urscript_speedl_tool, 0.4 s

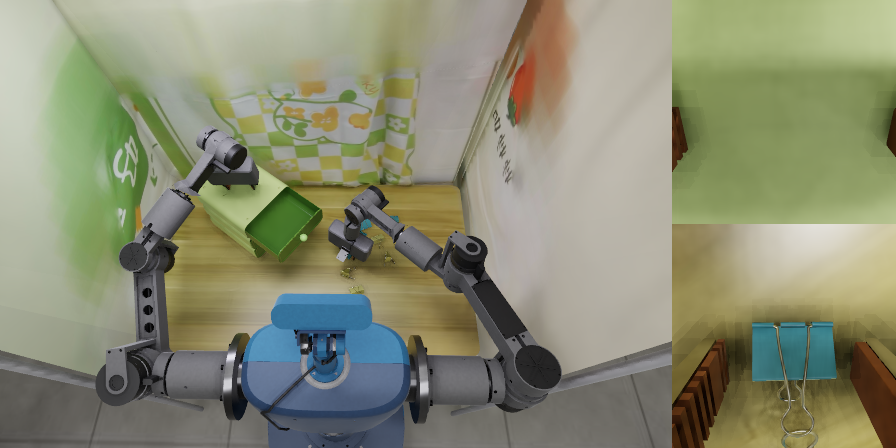R 17 1213 546, -4 100 7, -84 -8 54, 41. L -301 996 669, 1 98 21, 100 -1 -1, 68. Camera 1232, -2 88 47, 100 2 0

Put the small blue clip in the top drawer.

speedl(in_tool([0.000, 0.000, 0.010, 0.00, 0.00, 0.00]), a=5) # right
rq_move(99) # right
speedl(in_tool([0.000, 0.000, 0.000, 0.00, 0.00, 0.00]), a=5) # left
rq_move(0) # left
